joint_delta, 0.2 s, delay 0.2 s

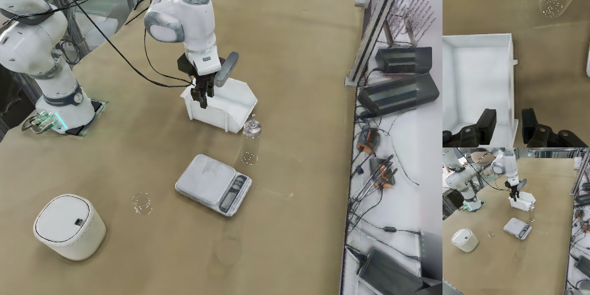R joints 7 2 3 -136 8 139 12, 496 109 136, 0 10 -99, -12 -99 -10, 32. Camera 779 -587 836, -20 58 -79, 95 31 -1

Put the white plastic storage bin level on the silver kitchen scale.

R504550505489507561498499
